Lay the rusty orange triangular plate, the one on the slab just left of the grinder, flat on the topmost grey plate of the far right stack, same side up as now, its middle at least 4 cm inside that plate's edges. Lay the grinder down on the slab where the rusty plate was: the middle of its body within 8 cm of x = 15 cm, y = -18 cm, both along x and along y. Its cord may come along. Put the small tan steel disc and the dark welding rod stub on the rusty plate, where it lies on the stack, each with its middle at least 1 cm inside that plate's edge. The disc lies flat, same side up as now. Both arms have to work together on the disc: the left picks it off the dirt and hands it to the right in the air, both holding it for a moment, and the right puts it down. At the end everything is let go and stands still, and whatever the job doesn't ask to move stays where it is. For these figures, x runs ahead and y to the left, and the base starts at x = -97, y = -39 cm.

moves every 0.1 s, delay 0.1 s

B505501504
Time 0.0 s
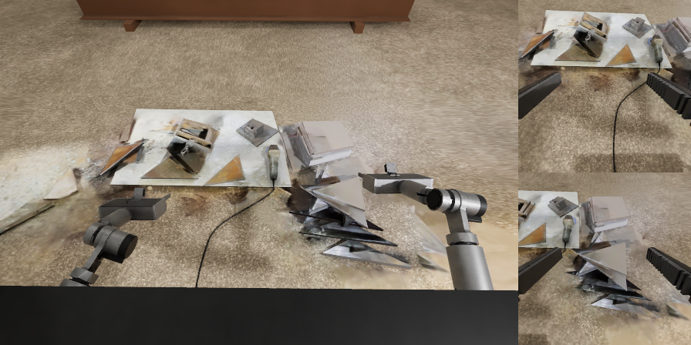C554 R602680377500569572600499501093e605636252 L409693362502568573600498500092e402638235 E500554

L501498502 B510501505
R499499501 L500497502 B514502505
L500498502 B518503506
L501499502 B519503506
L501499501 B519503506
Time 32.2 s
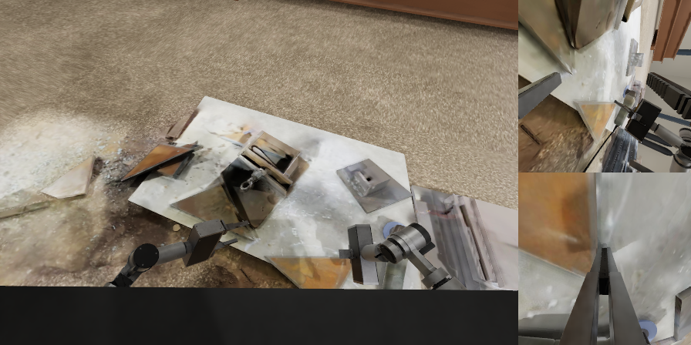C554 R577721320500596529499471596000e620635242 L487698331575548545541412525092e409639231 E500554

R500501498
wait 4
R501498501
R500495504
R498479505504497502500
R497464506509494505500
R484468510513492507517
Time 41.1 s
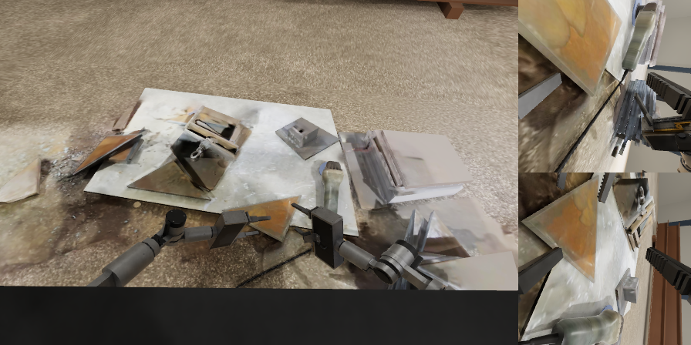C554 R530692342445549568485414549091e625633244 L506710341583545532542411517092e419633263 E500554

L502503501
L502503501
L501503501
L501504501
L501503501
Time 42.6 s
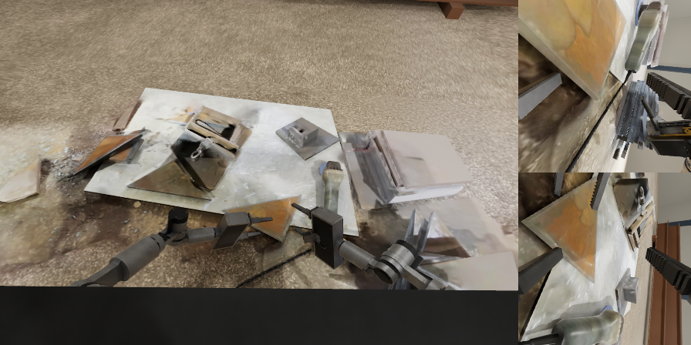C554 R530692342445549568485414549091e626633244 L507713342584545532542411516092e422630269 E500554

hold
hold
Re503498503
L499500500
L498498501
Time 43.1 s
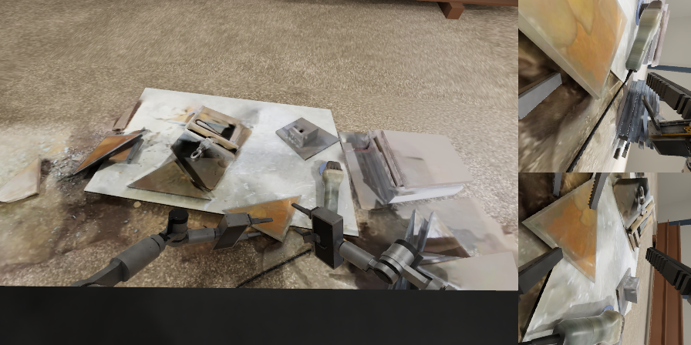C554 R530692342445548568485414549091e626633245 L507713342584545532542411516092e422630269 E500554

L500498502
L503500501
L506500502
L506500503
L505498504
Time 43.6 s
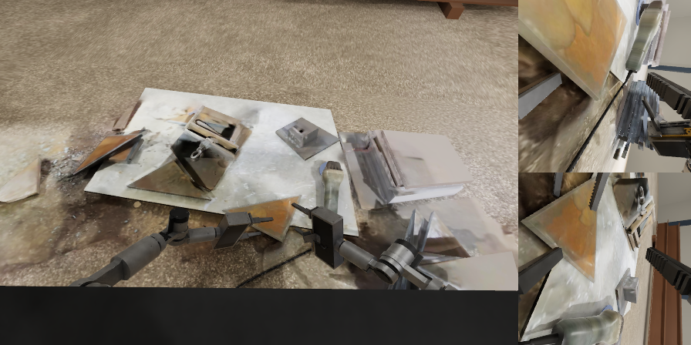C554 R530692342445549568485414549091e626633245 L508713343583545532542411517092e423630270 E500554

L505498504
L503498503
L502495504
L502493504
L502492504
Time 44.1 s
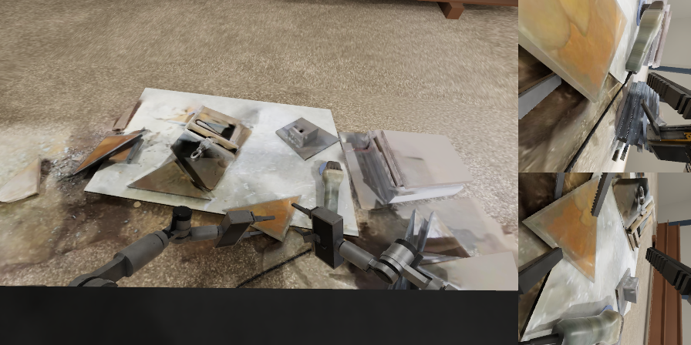C554 R530692342445549568485414549091e626633245 L509712344583546532543411518094e423629270 E500554

L502491504
L501491504
L501490504
L501488505
L501488505
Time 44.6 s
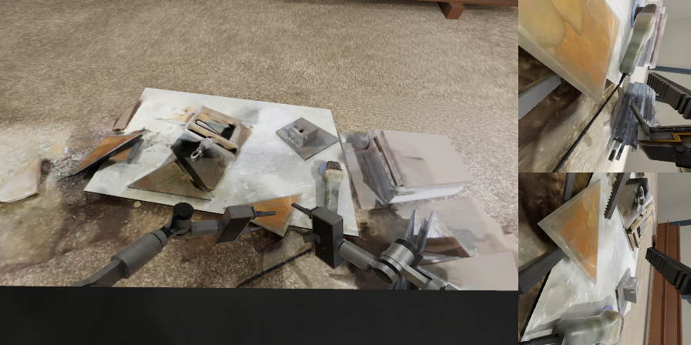C554 R530692342445549568485414549091e626633245 L510707346583546531543411518094e422631268 E500554

L501488506
L501488506
L501487507
L500489506
L500490505
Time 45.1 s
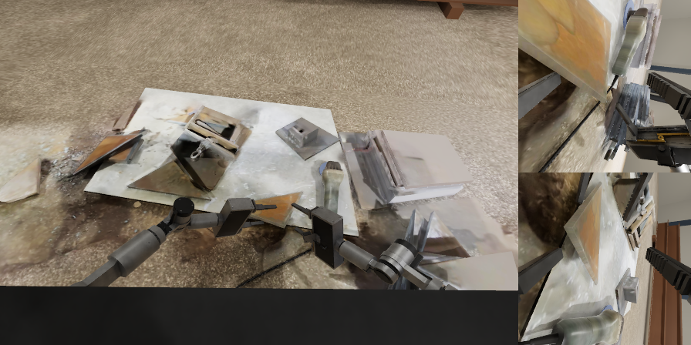C554 R530692342445549568485414549091e626633245 L510701349583546531543411518094e420631268 E500554

L500494504
L500498502
L501499501
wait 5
R496505506501499501500
R491509513
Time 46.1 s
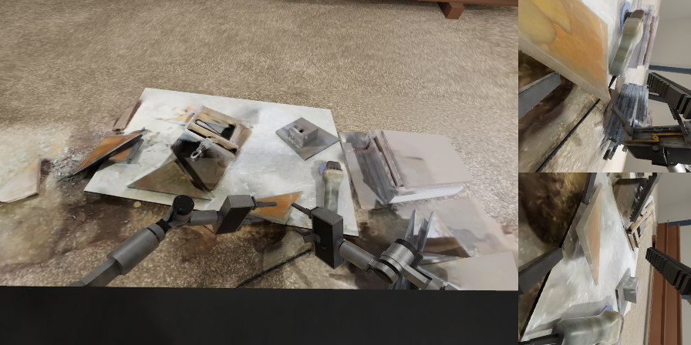C554 R530694344444548568485414548091e624633249 L510700350583546531543411517094e419631268 E500554

R486511519501500501500
R483513523
R481513524
R480512523
R480512523
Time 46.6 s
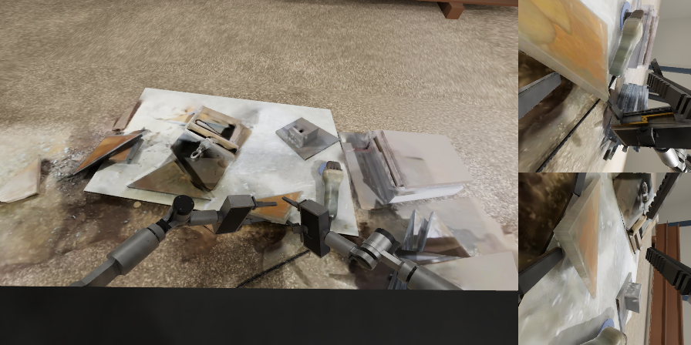C554 R522700354444547568485413548091e615633260 L510700350583546531543411517094e419631268 E500554

R480512524
R483510520
R486507516
R492499511498500501500
R497492508496501500500
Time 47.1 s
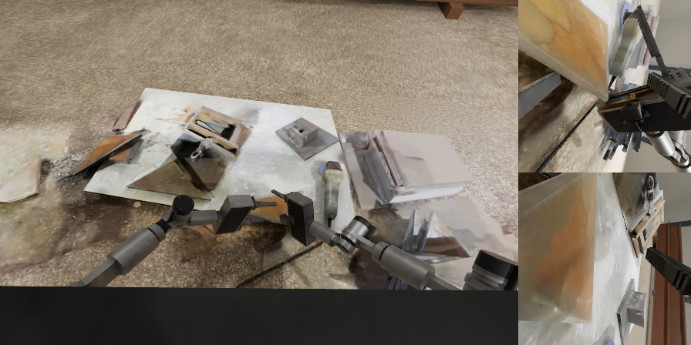C554 R514705364444547568486414549091e605630271 L510700350583546531543411517094e419631268 E500554

R500494506495501499486
R500499503494500500486
R500500503494500500475 L497502498
R500501502493501501479 L495503497
R500502501494501501471 L487500494
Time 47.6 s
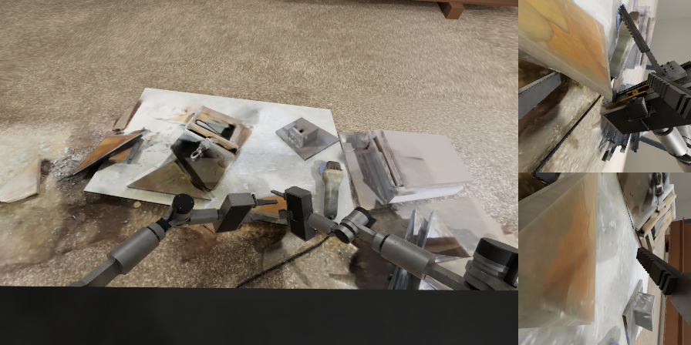C554 R515705364446557561485421560059e605628276 L509697350584545532542411516093e416632265 E500554

R500502500495501500478 L480497492
R500502500494500500470 L470493487
R499503500494500500477 L463487484
R499503499494501499464e493503497 L471492487
R500503498495500499472e493505494 L481496491
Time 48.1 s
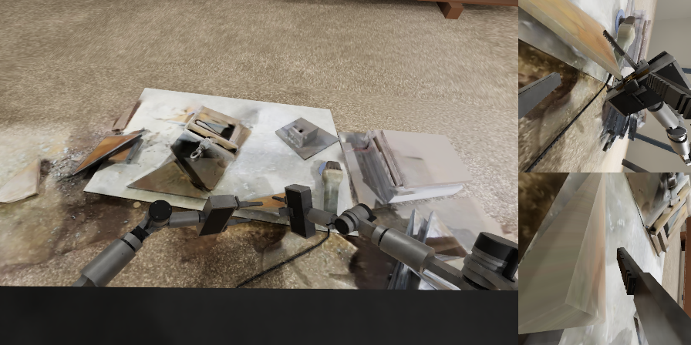C554 R515707364447564555483428568013e604627277 L495692345583545532542411516093e407635258 E500554

R499501499497500500483 L490499495
R499500500499501500492 L497501498
R500500500500501501492
R500500500500500501492
hold
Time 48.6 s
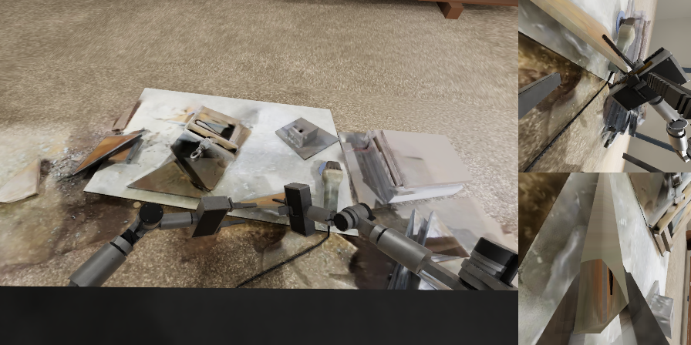C554 R515707364447565555484429568009e603628276 L494691344583545532542411516093e405636256 E500554

hold
hold
R500497500500499499491 L493501501497499505487
R499494500501498498491 L487501502495499509487
R500484500503495494492 L475502504492498517466
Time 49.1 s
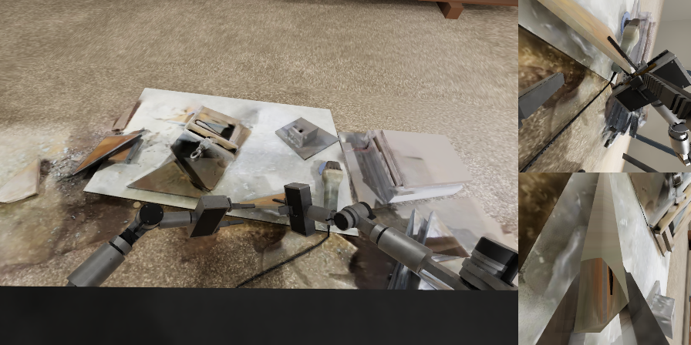C554 R515706363448567553481431570009e604628276 L489692344578556530550417524077e404635258 E500554

R500475501505491490492e501504494 L465503505488497523471
R499468503507489489491e500502496 L462505505488497525460
R498464502506490491491 L463508504487495524471
R501464502506489490491 L465512504487490522482
R503463504507489489491 L468514504487485520494
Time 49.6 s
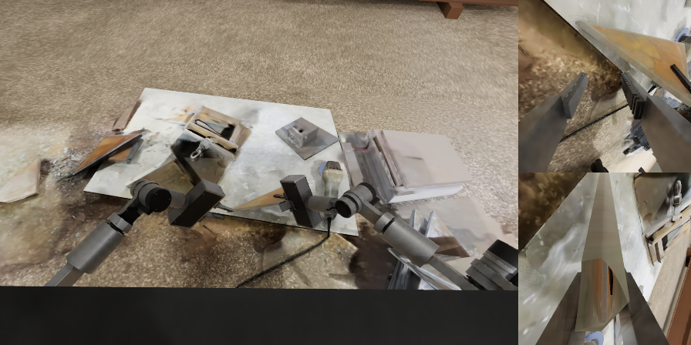C554 R517691363453573549454432558009e606627276 L469697346542589518574455550032e407631269 E500554

R509460504505499493492 L469517502487485520500
R515457504502508498492e503502497 L470520500487485520500
R520457504502512500492e502503495 L472522500488484520500
R523459504502514500492 L476523500487484520500
R523459505502513500492 L483527502492491513495
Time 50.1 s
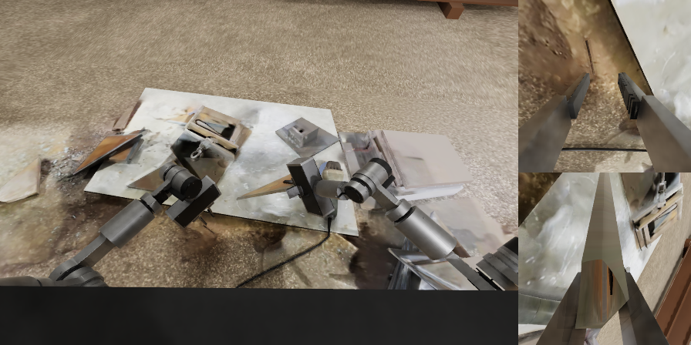C554 R527669364467574559464433564009e609625278 L454710345504600501564497577030e418625280 E500554

R523460504501513500492 L489529503497496505495
R516469503501509500491 L494525500499498502495
R510479503502505500492 L499517501
R503489502 L500508500
R499495502
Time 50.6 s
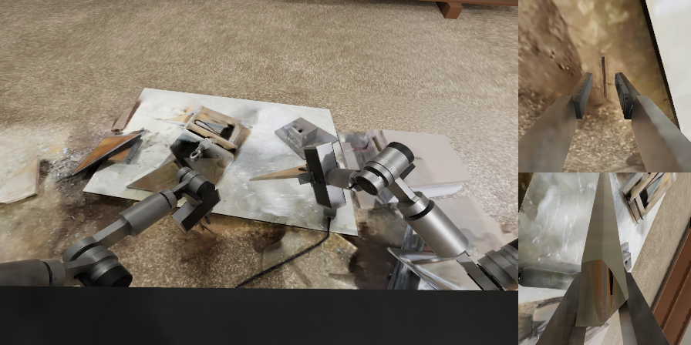C554 R534659365475574563473432569009e609625279 L451720345500600499562501578024e423620285 E500554

R498497501
R498497501
R498497502
R499498501
hold
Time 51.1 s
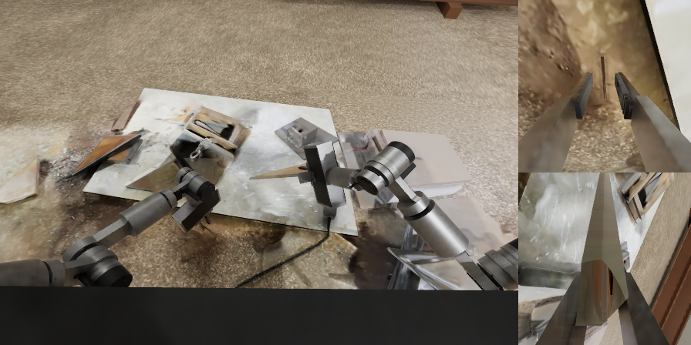C554 R534658365475573563473432568009e609624279 L451720345500600499562501578024e423620285 E500554

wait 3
L499502501
L498503502
L498503502500499500500
L498502501
L499502501500499500500
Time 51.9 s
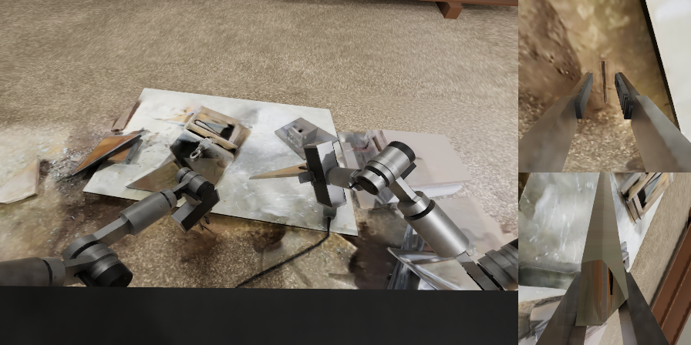C554 R534658365475573564472432568009e609624279 L450721346499600499562501579024e423619286 E500554

L499503501500498500500
L498503502
L498503502
L498502502500499499500
L498502501
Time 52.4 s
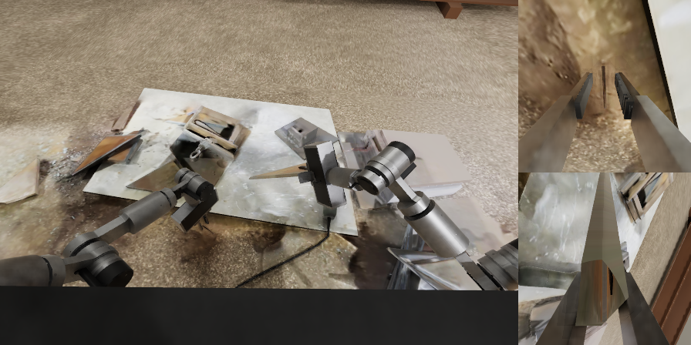C554 R534658365475573564472432568009e609624279 L450722346500600499560501580024e423619287 E500554

L498503501500499500500
L499503501
L499503501
L499503501
L500502500
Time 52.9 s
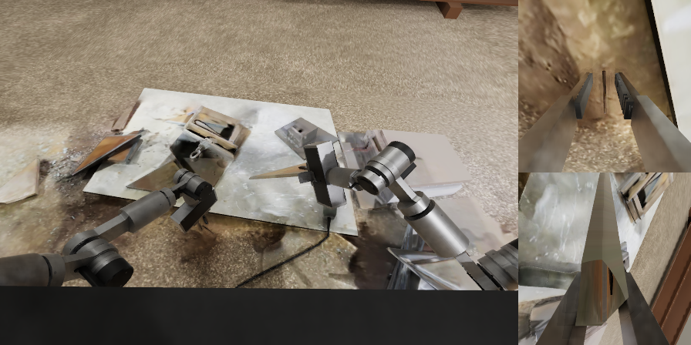C554 R534658365475573564472432568009e609624279 L448724347500600499559501581024e423618288 E500554

L501502500
L501503500
L500503500
L500503501
L500503500
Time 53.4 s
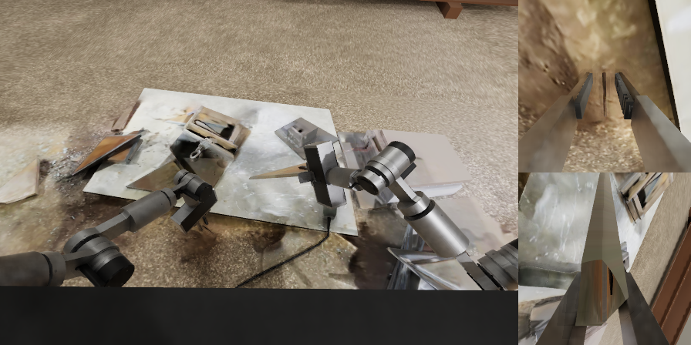C554 R534658365475573564472432568009e609624279 L448725347500600499559501581024e424617289 E500554

L500500500
L500500500
hold
hold
hold
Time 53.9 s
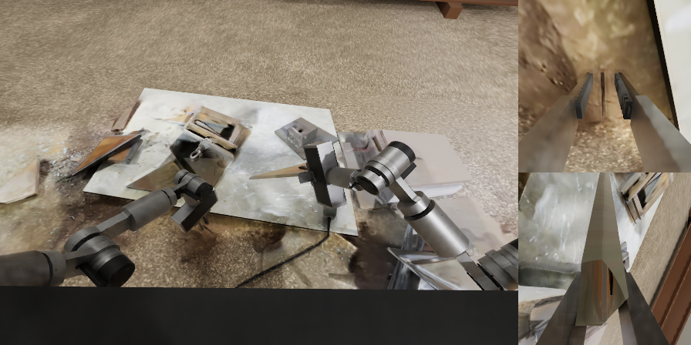C554 R534658365475573564472432568009e609624279 L449725347500600499559501581024e424617289 E500554

hold
L500500500500500500476
L500500500500500500476
L500500500500500500487
hold
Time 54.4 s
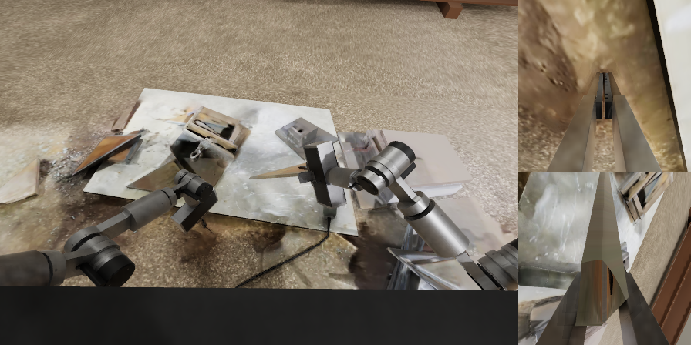C554 R534658365475573564472432568009e609624279 L449725347500600499559501581003e423618288 E500554

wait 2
L500491500
L500481500
L500467499
L499456499
L498453499
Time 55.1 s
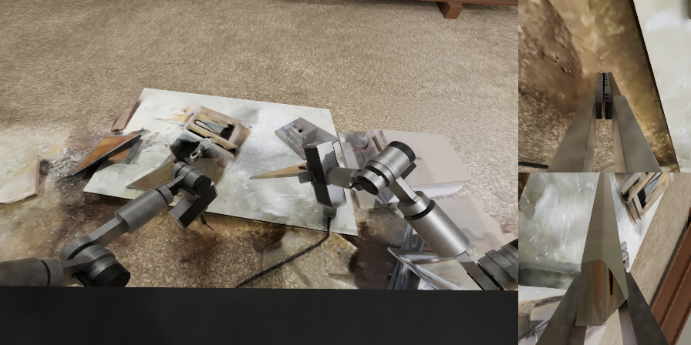C554 R534658365475573564472432568009e609624279 L449708347501600499559500580003e420620285 E500554

L499453499
L500462499
L500470500
L499484500
L500497500
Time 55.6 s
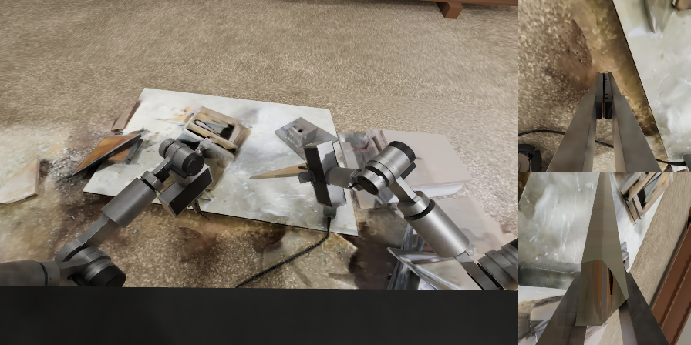C554 R534658365475573564472432568009e608624280 L449692347501600499560500580003e419621285 E500554

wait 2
B504503503
B508505506
B512508508
B515510509
B516510510
